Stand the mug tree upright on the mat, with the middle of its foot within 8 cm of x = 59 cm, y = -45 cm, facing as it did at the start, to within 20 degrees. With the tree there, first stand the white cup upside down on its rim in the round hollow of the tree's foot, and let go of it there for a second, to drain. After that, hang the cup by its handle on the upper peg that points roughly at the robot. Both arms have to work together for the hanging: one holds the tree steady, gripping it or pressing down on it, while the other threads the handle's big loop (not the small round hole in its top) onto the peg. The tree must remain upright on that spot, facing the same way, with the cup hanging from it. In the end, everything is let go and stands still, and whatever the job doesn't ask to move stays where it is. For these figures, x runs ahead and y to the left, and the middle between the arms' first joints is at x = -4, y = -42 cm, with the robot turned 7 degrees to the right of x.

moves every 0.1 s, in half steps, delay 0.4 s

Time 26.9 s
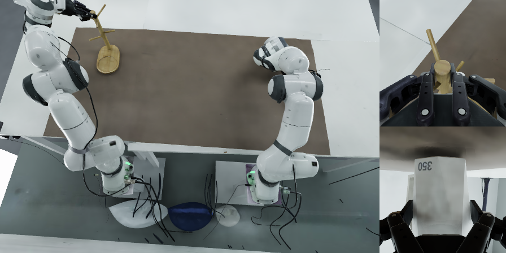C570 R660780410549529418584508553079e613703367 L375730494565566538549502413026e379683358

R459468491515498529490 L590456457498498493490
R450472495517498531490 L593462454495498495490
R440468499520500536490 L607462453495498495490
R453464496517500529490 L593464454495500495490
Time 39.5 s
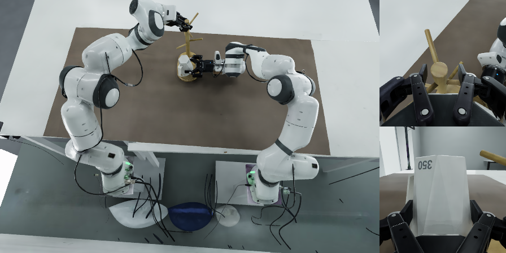C570 R492778448400499502502500600079e607703367 L500732480566565538549501413053e413675348

R497526518
R497528518
R495524517
R495520517
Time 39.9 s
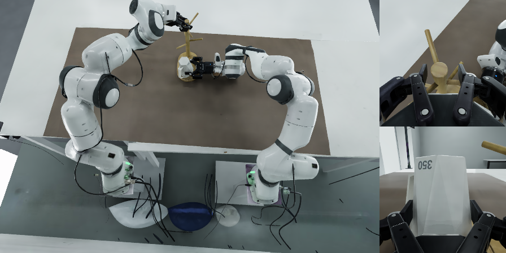C570 R493781447400499502502501600079e607705368 L500732480566565538549501413053e413675348

R494516517
R494514517
R495514513501498498514
R494512509501498498509
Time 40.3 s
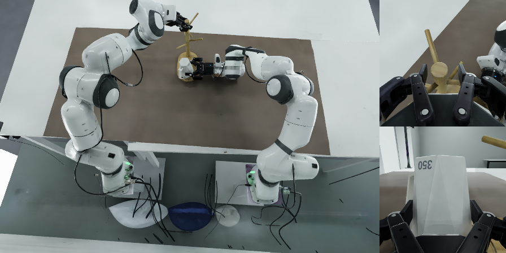C570 R493783447400499502502501600079e607706369 L500732480566565538549501413053e413675348

R493506502501498498509
R496500499498498499508
hold
R503498497
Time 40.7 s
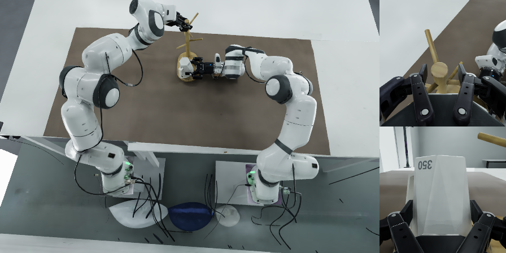C570 R493785449400500502502500600080e607708369 L500732480566565538549501413053e413675348

R503498497
R503498497
hold
hold
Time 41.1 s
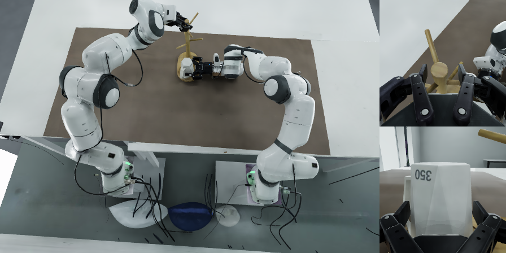C570 R492785450400500502502500600088e606709370 L500732480566565538549501413053e413675348

hold
R519490499500500484500
R535480501500500467500
R545470503500502452500
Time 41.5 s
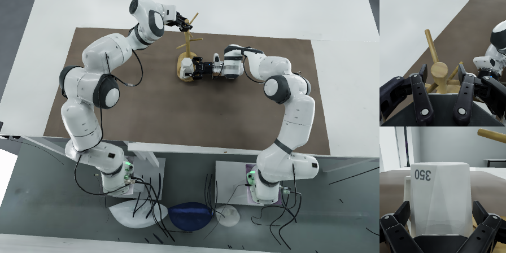C570 R492785449400500502502500600088e606708370 L500732480566565538549501413053e413675348

R548462500500502442500
R540464490502502438500
R531472483502502438500
R523484481502502438500
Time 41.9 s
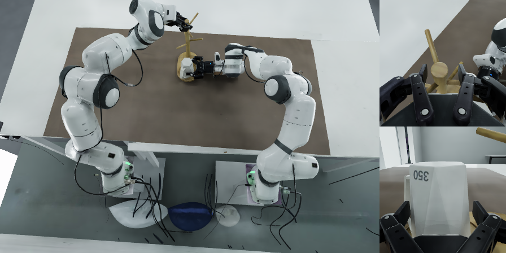C570 R495784451400508500500501600088e605704367 L500732480566565538549501413053e413675348

R517494482501504440500
R514500485502504443500
R511502488502504443500
R509502490502504445500
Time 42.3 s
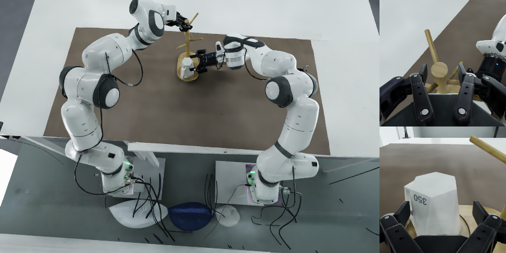C570 R499778452407537499499501600088e601693360 L500732480566565538549501413053e413675348

R506498493504504445500
R504494499505504464500
R501494504505502481500
R505498505504502493500
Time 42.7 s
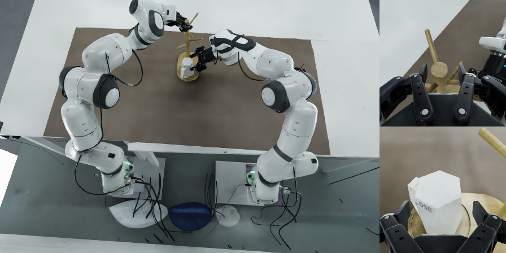C570 R500778450422563498499502600088e594686353 L500732480566565538549501413053e413675348

R511502507
R509502506
R503500503
hold
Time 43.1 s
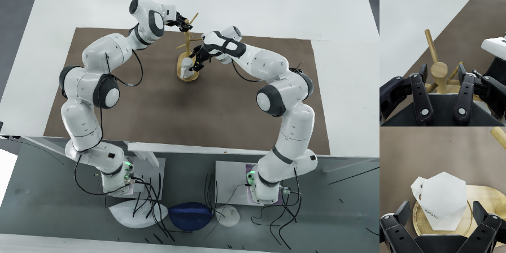C570 R500777449433574499500501600088e590684350 L500732480566565538549501413053e413675348

hold
hold
hold
hold
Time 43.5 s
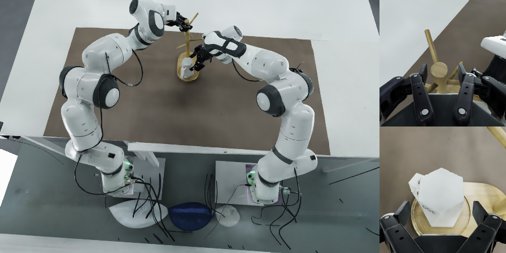C570 R501778450433574500500501600088e590684350 L500732480566565538549501413053e413675348

hold
hold
hold
hold
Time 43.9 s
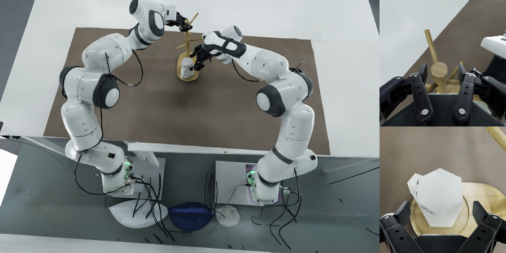C570 R501778451433574500501500600088e590684350 L500732480566565538549501413053e413675348

R493508496
R483516495
R474524495
R468530498500502500500
R473528501
R480522505
R488516505
R494510509
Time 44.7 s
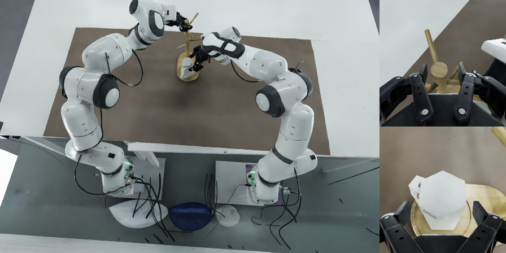C570 R498779449434575501500499600088e589684350 L500732480566565538549501413053e413675348

R494508509497502503460
R494508509497502503460
R494508509497502503460
R494506507499500504460
